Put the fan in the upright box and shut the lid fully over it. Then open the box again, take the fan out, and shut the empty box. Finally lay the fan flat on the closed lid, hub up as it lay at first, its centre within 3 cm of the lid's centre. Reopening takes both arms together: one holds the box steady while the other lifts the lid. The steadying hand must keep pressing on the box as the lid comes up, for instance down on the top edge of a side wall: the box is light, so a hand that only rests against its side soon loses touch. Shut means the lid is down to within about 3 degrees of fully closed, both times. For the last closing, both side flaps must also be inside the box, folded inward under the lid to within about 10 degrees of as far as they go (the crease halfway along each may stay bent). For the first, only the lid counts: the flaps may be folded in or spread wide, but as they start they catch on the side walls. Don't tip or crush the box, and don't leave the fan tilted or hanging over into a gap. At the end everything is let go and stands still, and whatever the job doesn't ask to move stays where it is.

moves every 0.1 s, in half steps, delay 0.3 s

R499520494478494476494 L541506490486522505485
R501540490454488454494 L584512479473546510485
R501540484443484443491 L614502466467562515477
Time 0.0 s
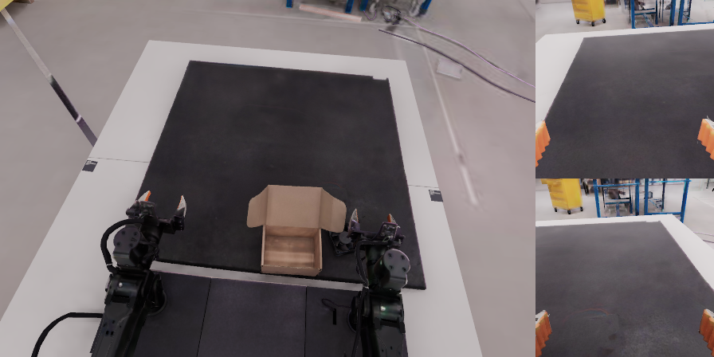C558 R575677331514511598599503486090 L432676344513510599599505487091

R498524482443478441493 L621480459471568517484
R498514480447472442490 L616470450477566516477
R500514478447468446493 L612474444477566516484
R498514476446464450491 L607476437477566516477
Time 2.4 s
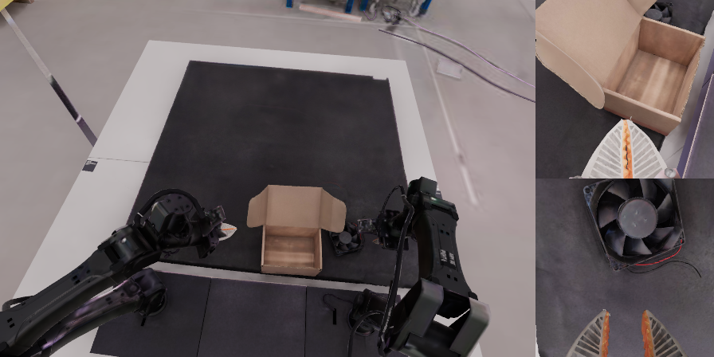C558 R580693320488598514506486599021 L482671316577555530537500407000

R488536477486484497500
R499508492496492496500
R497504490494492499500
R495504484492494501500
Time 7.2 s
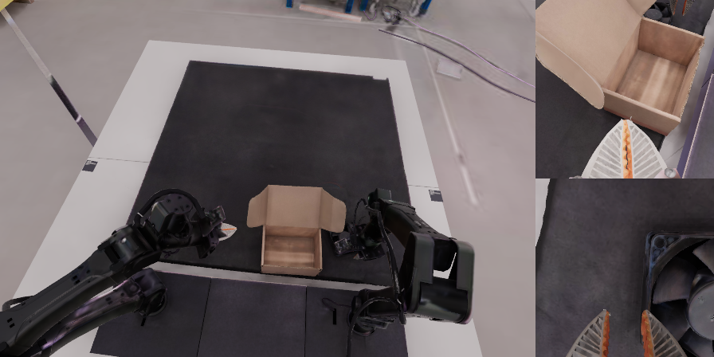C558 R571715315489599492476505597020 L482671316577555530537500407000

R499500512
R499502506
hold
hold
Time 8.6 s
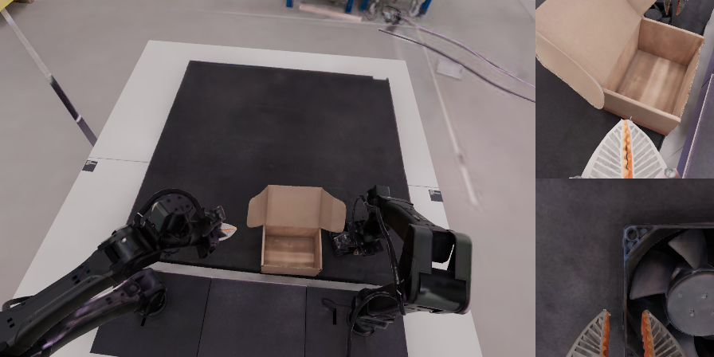C558 R572717318489599493478505597020 L482671316577555530537500407000

R498512500
R498512500
R498512500
R498512500
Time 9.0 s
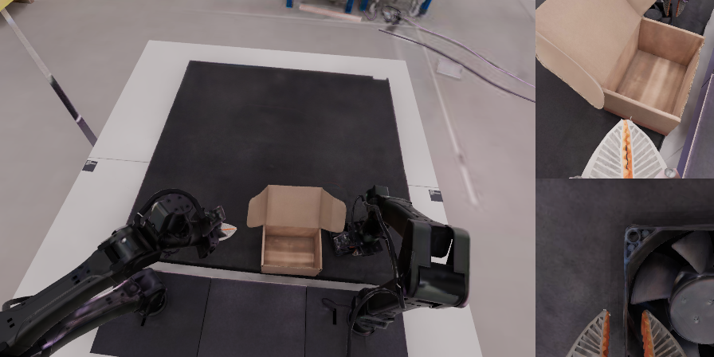C558 R572717318489599491478507597020 L482671316577555530537500407000

R498512500
R498512500
R498512500
R498512500
R498512500
R498512500
R498512500
R498512500
R498512500500500502479
R498512500500500502479
R498508496498500502493
R500508496498500500494
R500508496498500500494
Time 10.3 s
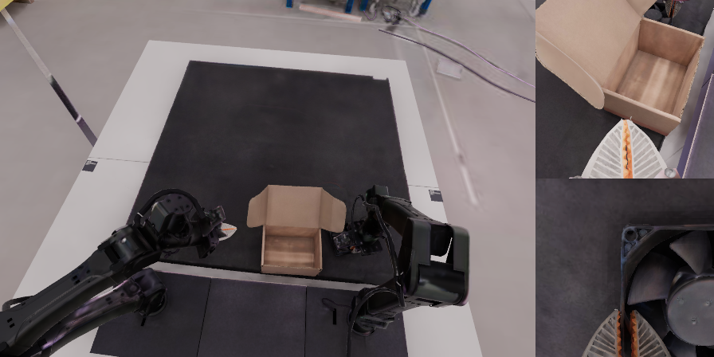C558 R572718318489599491478506597007 L482671316578555530537500407000

R496490482496500500494
R495472466492500501494
R518448458492522501494
R544424452492546501494
R551406458498568500494
R543396468502580500494
R514398473506580501494
R494404472506582503494
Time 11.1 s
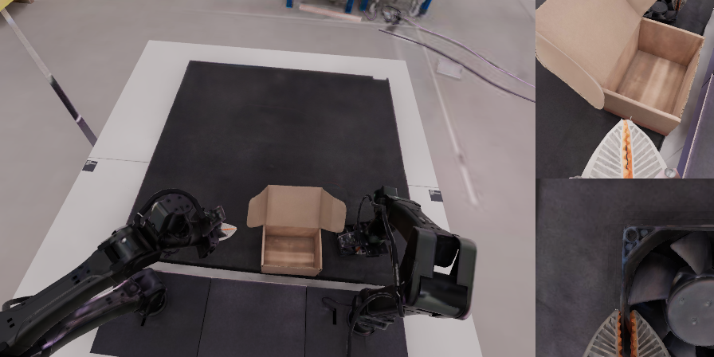C558 R576712316488599493491506599007 L482671316578555530537500407000

R481410469509582507494
R479412470509586509494
R479414472511590511494
R479416472513592513494
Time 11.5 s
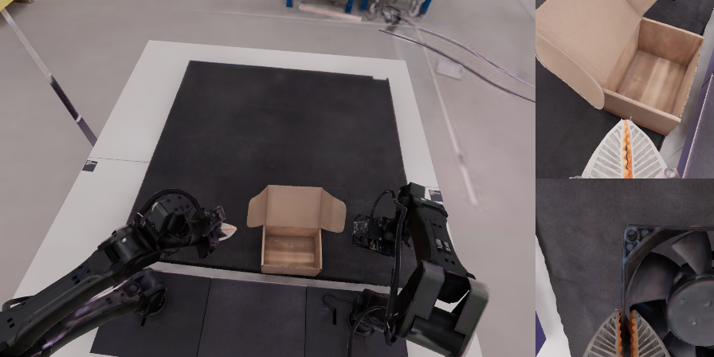C558 R580699315490599505529498596007 L482671316578555530537500407000

R474418474515598515494
R470420477515600517494
R455426486516598521494
R439430495518594525494
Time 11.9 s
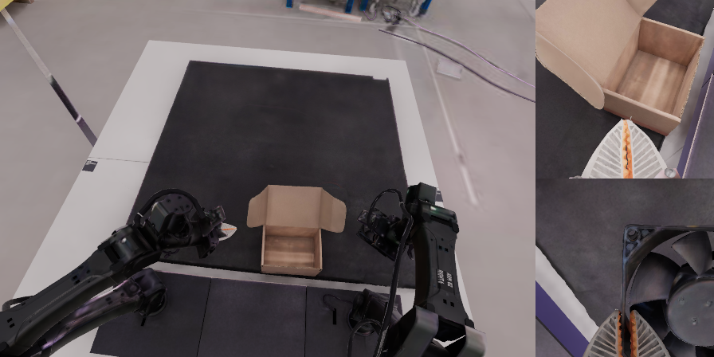C558 R578688313492598517565492575006 L482671316578555530537500407000

R416442505515582529494
R405450514515576531494
R393454513511568533494
R389452512513568537494
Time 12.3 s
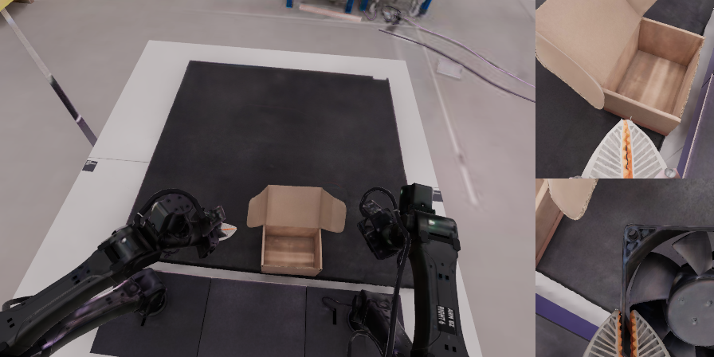C558 R569678312492596528590495542006 L482671316578555530537500407000

R374440523522562546494
R357430538529558558494
R355452547527550558494
R358474554521546556494
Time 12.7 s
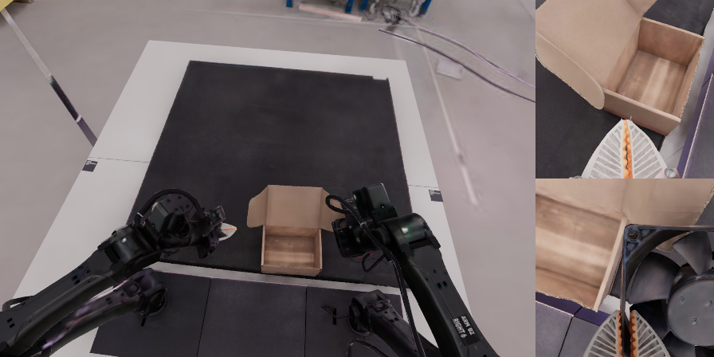C558 R548675310482595528597511524006 L482671316578555530537500407000

R394528547507540536494
R425578535495532516494
R462556529501526510494
R480514530511518509494
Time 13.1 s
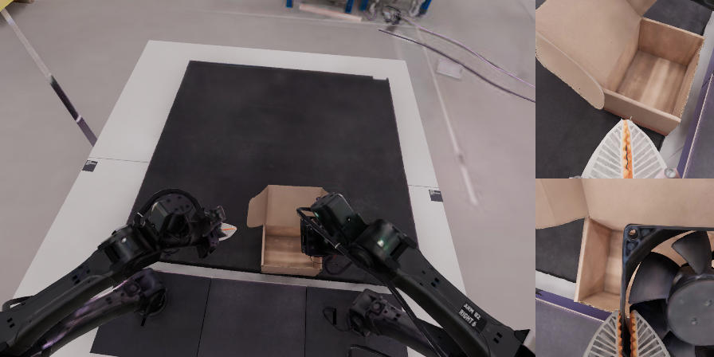C558 R525673311467588535594532511006 L482671316578555530537500407000

R487472535521514514494
R491470531521510510494
R494472527519506508494
R498474522519506506494
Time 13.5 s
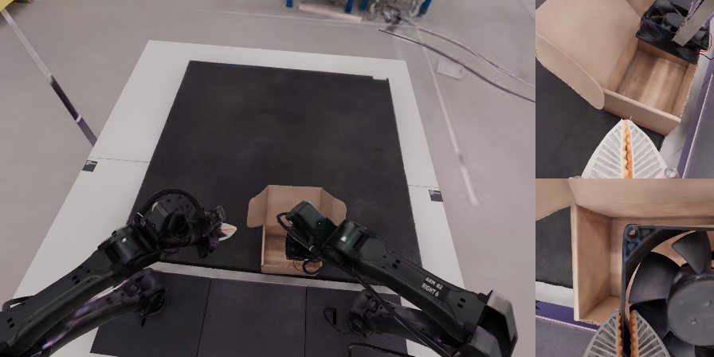C558 R519686311470591529595532499006 L482671316578555530537500407000

R500478518514504505494
R501484512510502503494
R501494506
hold
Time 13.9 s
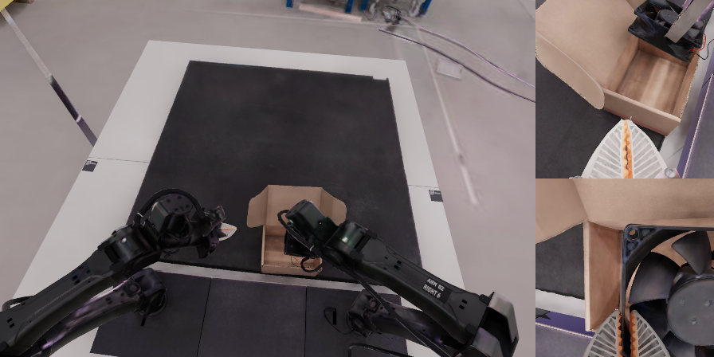C558 R518684314468588534594535498006 L482671316578555530537500407000

hold
hold
hold
R492522499495492492494
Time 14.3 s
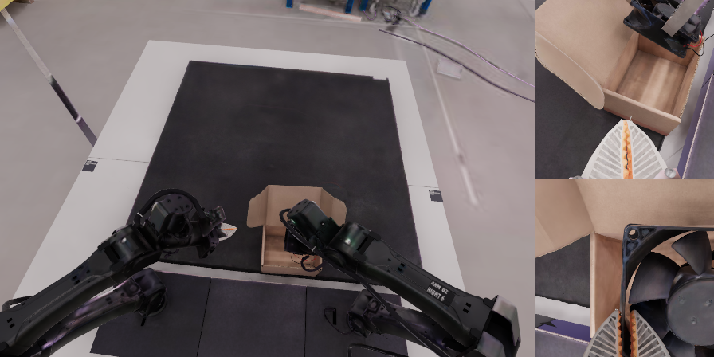C558 R518682315467587538593536498006 L482671316578555530537500407000

R486544499491486485494
R482566500486486477494
R484578499482488475494
R488580501480492476494
R494584503480494476494
R496588500480494478494
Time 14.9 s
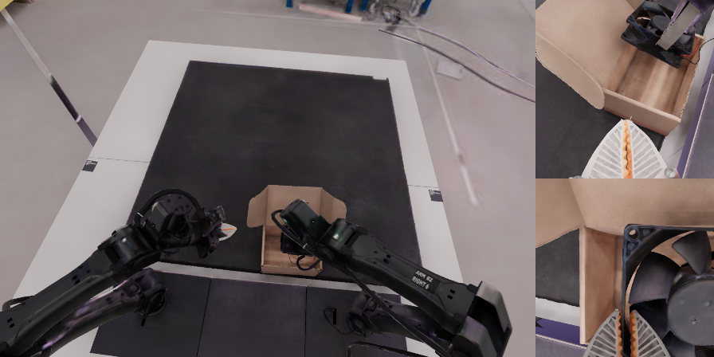C558 R516689315472591532596529499007 L482671316578555530537500407000

R496588500480494478494
R498584498482496479494
R501580494482496481494
R503564494485496485494
